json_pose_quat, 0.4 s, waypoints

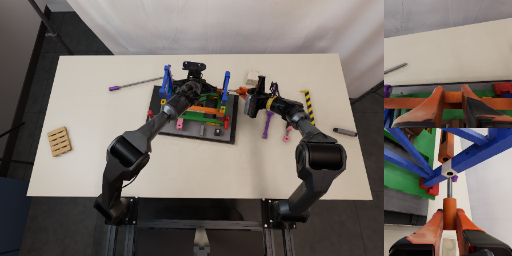R 449 -176 142, 60 62 -51, 70 -10 70, 17. L 478 8 171, 65 -12 -76, -18 -98 0, 18. Camera 2 -3 980, 33 3 -94, 2 -100 -3
{"right": {"position": [0.449, -0.176, 0.142], "rotation": [0.038, 0.553, 0.670, 0.494], "gripper": 0.017}, "left": {"position": [0.478, 0.008, 0.171], "rotation": [0.032, 0.933, -0.083, 0.348], "gripper": 0.018}}

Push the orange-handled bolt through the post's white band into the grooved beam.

{"right": {"gripper": 0.000}, "left": {"position": [0.483, 0.009, 0.171], "rotation": [0.025, 0.935, -0.057, 0.349], "gripper": 0.000}}
